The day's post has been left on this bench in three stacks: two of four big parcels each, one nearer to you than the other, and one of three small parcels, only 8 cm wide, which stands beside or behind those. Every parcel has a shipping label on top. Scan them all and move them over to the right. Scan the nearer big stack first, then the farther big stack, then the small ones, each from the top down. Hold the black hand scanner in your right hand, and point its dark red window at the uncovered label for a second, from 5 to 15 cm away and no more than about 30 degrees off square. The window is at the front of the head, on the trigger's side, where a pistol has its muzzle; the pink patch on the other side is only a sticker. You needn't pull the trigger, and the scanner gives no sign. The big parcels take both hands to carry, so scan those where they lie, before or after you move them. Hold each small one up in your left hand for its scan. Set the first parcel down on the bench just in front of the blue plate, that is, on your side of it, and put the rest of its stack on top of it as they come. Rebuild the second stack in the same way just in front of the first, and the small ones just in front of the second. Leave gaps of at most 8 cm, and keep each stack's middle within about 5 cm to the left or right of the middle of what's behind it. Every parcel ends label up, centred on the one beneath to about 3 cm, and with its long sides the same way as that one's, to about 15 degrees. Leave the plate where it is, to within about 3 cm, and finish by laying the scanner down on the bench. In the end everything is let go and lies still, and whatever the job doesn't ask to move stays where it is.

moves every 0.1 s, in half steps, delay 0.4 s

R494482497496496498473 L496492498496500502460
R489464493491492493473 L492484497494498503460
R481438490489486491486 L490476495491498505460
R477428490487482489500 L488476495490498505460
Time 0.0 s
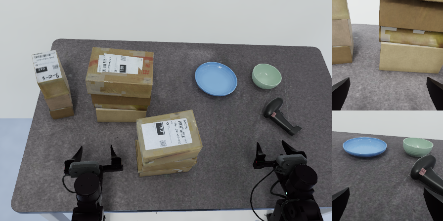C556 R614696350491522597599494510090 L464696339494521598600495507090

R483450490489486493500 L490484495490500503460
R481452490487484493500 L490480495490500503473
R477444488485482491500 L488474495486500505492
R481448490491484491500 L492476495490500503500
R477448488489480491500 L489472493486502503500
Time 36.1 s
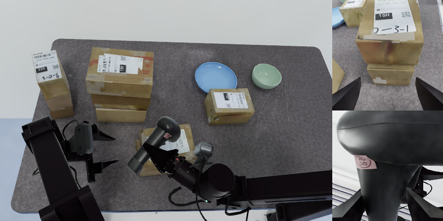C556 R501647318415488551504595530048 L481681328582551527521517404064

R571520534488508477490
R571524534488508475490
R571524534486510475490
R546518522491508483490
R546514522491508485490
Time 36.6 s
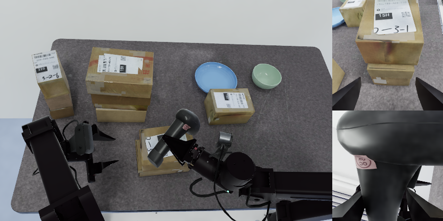C556 R515646324416501554518595526048 L481681328582551527521517404064

R560512527489510485490
R552506527491512489490
R550510525489512487490
R562516528487514485490
R556510527489514487490
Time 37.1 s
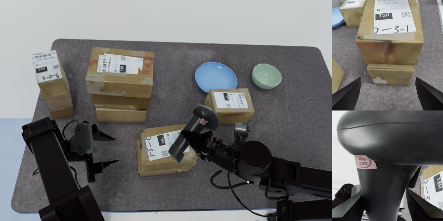C556 R529650330420519557535592518048 L481681328582551527521517404064

R556512525489516487490
R564516528487518485490
R566514530487518487490
R566516528487520487490
R570518528485522485490
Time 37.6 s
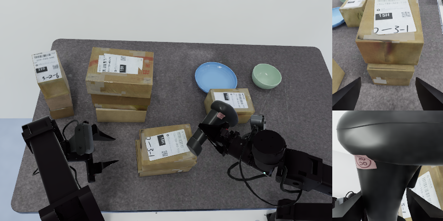C556 R541653335428533562546588507048 L481681328582551527521517404064

R568518528485522487490
R568520526485522487490
R572522527483524486490
R562518524485522489490
R562520524485524491490
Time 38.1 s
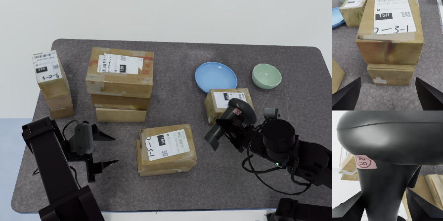C556 R556656341442548566557582490048 L481681328582551527521517404064

R568522526483528488490
R560518521487524491490
R562520522487524491490
R568524524483528490490
R559520519487524491490
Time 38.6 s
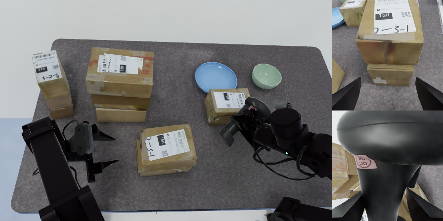C556 R569660346457561566562574473048 L481681328582551527521517404064

R559520517487524493490
R566522522483528492490
R557520517487524493490
R557522515486524495490
R565526518482530494490
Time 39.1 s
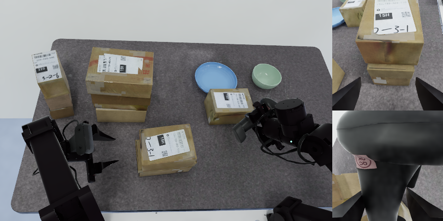C556 R582666351474573564560564452048 L481681328582551527521517404064

R557522515486526495490
R557524513484524495490
R567526518482528496490
R557524513484524495490
R555524511484524497490
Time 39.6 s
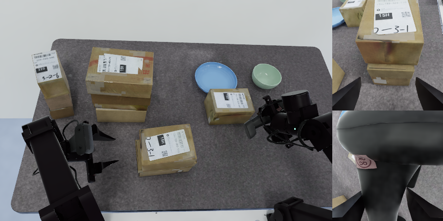C556 R596671356490582556550553431048 L481681328582551527521517404064

R565528514482528498490
R561528512484524497490
R557528509484524497490
R563532512482526498490
R561532510482524498490
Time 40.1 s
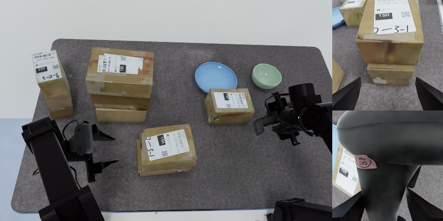C556 R608677360500589545537542417048 L481681328582551527521517404064

R560532507482522500490
R563534510482524502490
R566538508480524500490
R564540506480522500490
R564542506480522502490
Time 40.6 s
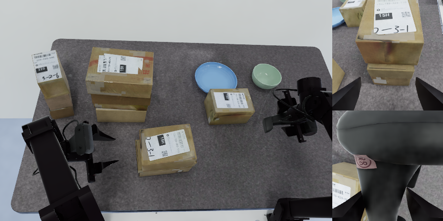C556 R621684364505595532520531407048 L481681328582551527521517404064

R566544506480522504490
R542528498486514501490
R540530498486514501490
R548540500484516503490
R562556500480520504490
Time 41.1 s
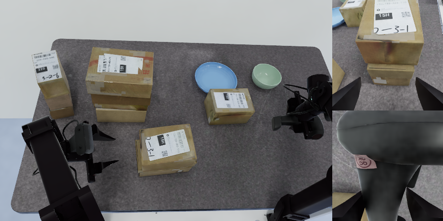C556 R633692368506598519505519402048 L481681328582551527521517404064

R543536496484514503490
R534538497488510501490
R534550497486510503490
R541562494486512503490
R531546493488510501490
